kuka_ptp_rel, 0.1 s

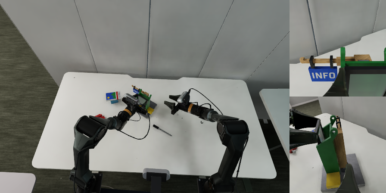R joints 6 119 -60 -68 -56 41, 448 -96 167, 50 82 -28, 82 -55 -17, 50. L joints -26 114 -46 6 -51 -2, 441 70 175, 84 -50 -24, -51 -86 -1, 69. Camera -80 48 1042, 53 0 -85, 4 -100 3

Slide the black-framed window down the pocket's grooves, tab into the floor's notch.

R: GRIP(49.8)
L: PTP_REL {A1 0.09, A2 0.04, A3 0.12, A4 0.10, A5 -0.20, A6 -0.03}
L: GRIP(28.8)
